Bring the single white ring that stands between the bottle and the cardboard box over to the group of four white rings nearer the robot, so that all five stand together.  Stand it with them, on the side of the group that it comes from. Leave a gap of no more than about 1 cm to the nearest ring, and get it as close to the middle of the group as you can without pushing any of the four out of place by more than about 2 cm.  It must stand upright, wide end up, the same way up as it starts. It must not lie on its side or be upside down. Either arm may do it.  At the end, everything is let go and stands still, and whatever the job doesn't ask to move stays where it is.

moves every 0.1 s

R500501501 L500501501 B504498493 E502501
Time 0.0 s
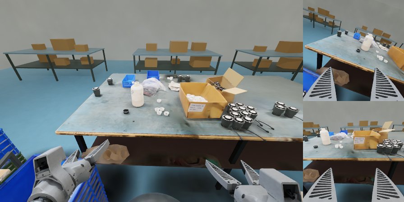C530 R568610319496538592600503503119e550543164 L442607335498536593595471513119e459567171 E500530

B509497490
B513495488
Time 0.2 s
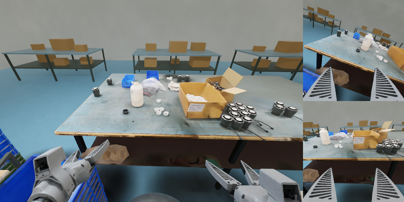C531 R567607320497538592600504502119e547540164 L441604336499537593595471512119e456563172 E500530

B517494485
B520493485
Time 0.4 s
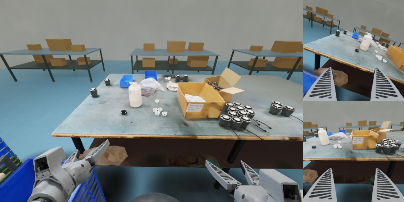C531 R567607320497538592600504502119e548540164 L441604336499537593595471513119e456563172 E500530

B521492484
B521492484
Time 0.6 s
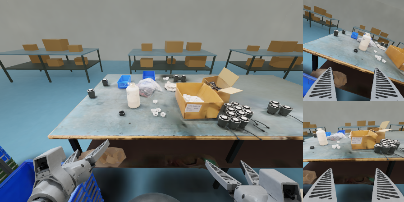C530 R567608322497538592600504502119e547541167 L440604339499536593595471512119e455564175 E500530

B521492484
B521492485
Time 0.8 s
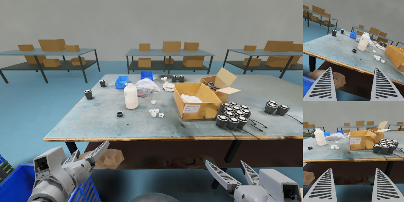C531 R564610321497538592600504501119e543543166 L438607338500536593595471512119e452567174 E500530

B521492485
B521492485
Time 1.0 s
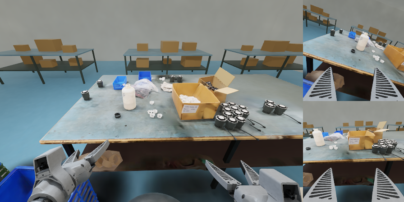C530 R568607324497538592600504502119e548539168 L442603340499536593595471512119e457563176 E500530

B521492484
B521492484
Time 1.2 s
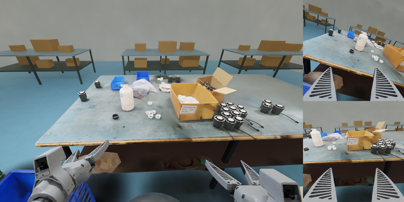C530 R566606318497538592600503502119e546539162 L440603334499536593595471512119e455563170 E500530

B520492484
B520492484
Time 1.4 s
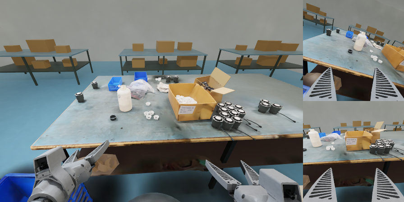C529 R568607323497538592600503502119e548539168 L442603340499536593595471512119e457563176 E500530

B520492485
B521493485
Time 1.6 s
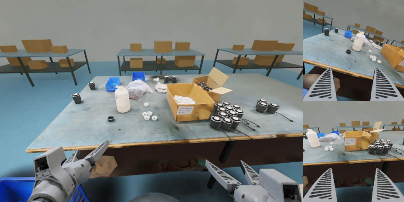C530 R568607322497538592600503502119e548540167 L441603338499536593595471513119e457563174 E500530

B521493485
B521493484
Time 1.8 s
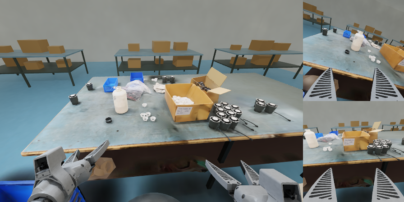C530 R566609321496538592600503503119e547542165 L439605336498536593595471513119e456565172 E500530

B521492484
B521492484
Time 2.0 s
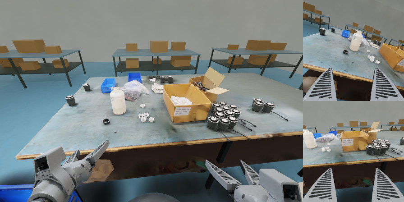C530 R569610325496538592600503502119e550543170 L443607341499536593595471513119e459566177 E500530

B521492484
B521492484
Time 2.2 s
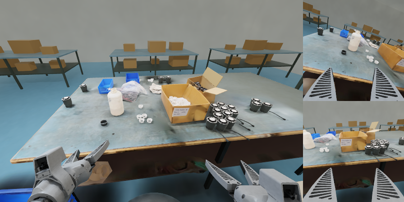C530 R569608321496538592600503502119e549541166 L442604337499536593595471513119e458564173 E500530

B521492484
B521492485
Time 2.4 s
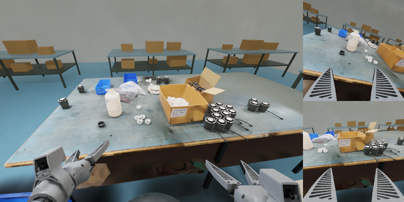C530 R569608322497538592600503502119e549541166 L443604339499536593595471512119e457564175 E500530

B521492485
B521493485
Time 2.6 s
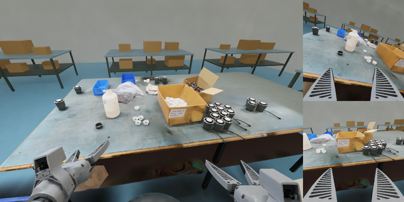C530 R568608324496538592600503503119e549541168 L441605339498536593595471513119e458565175 E500530

B521493485
B521493484
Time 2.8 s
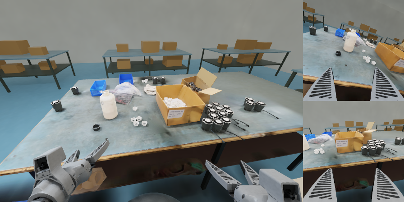C531 R569612321498538592600503501119e547545166 L443608339500536593595471511119e456568175 E500530

B521493484
B521492484
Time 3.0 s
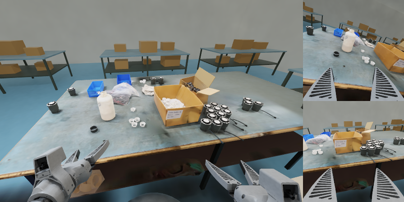C530 R572604319497538592600503502119e552537164 L445601336499536593595471512119e460560172 E500530

B521492484
B521492485
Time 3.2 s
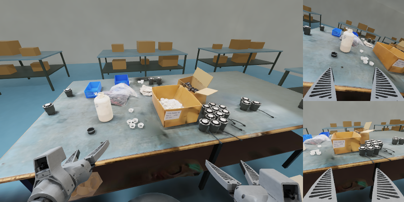C530 R567608321497538592600503501119e546541166 L441604339500536593595471512119e455564174 E500530

B521492485
B521493485
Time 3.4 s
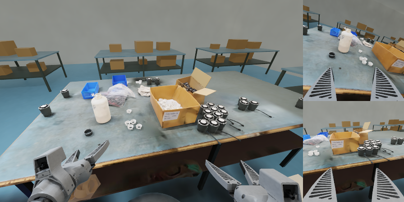C530 R569609319498538592600503501119e548542164 L443606337500536593595471511119e456565173 E500530

B521493484
B521493484
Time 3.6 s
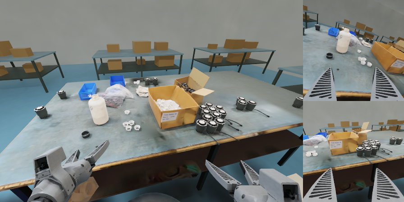C530 R565610322497538592600503502119e544543167 L438607339499536593595471512119e453566175 E500530

B521493484
B516494489
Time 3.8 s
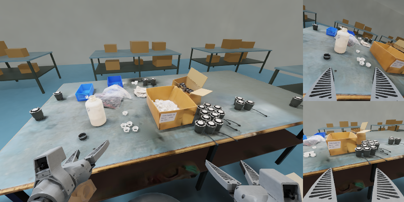C530 R571606320497538592600503502119e551539164 L444603337499536593595471512119e459562173 E500530

B512496493
B507497497
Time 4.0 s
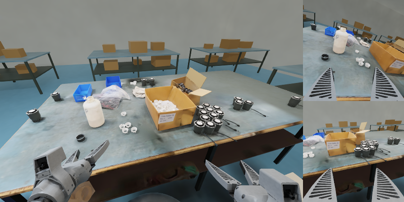C530 R566604322496538592600503502119e547537166 L439601338499536593595471513119e455560174 E500530

hold
hold
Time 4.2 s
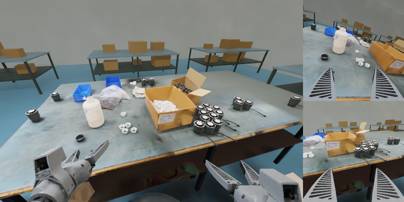C530 R566604321496538592600503502119e547537166 L439601337499536593595471513119e455561174 E500530

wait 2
L497501506499500500500
L495503512498501501500
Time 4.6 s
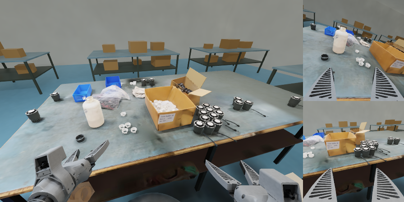C530 R566604321496538592600503502119e546537166 L438602339499537593595471513119e454564175 E500530

L491506529497501502492e471548533
L489508544496502502492e461566554
